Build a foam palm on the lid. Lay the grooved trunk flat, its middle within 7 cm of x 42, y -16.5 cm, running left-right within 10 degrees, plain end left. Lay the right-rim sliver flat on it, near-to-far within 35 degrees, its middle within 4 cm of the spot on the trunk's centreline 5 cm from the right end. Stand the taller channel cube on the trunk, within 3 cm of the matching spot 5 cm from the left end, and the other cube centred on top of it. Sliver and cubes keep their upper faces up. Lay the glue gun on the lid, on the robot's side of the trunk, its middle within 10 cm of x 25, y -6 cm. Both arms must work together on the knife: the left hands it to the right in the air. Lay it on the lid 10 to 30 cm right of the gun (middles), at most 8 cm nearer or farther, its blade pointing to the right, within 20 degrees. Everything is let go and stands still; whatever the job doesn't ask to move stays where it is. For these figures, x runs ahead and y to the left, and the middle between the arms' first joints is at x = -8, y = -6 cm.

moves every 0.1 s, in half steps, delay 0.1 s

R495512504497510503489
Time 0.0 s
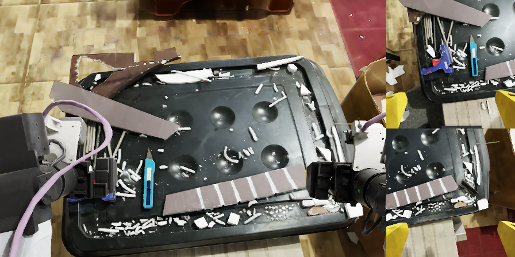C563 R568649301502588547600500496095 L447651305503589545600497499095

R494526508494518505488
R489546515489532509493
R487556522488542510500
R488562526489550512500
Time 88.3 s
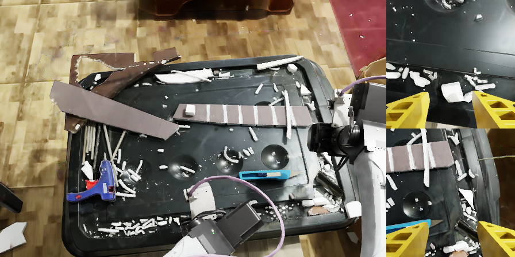C563 R576680333505591542599500490051 L503707293486588546597501526046

L503512500
L503512500
L501514502
L501516502
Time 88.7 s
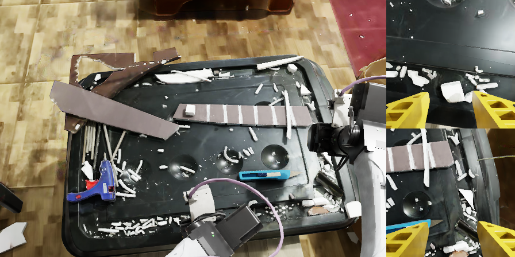C563 R576680333505591542599500490051 L503708293487588546597501526046

L501516502
L501518502
L501522502
L500522503
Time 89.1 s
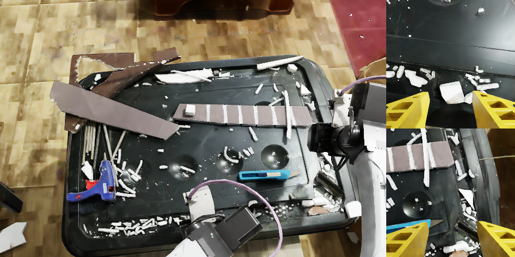C563 R576680333505591542599500490051 L503709293488587547597500526046

L500524503
L500524503
L500522503
L498518501
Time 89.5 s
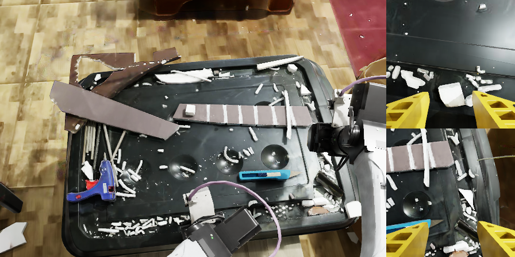C563 R576680333505591542599500490051 L503712293488587547597499526046

L500514503
L500512503
L498512501
L497512500
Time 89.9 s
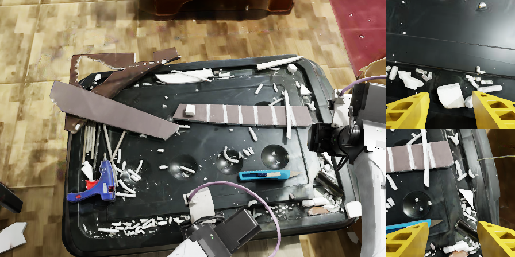C563 R576680333505591542599500490051 L503712293488587547597499526046

L497512500
L497512500
L497512500
L497512500
L497510500
L498504501
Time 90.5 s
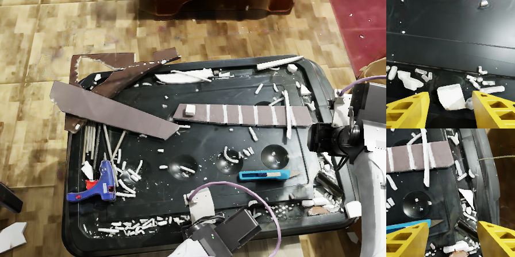C563 R576680333505591542599500490051 L503713293487587547597500526046

hold
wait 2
L500502497498500501495
L500502497498500501495
L500502497498500501493
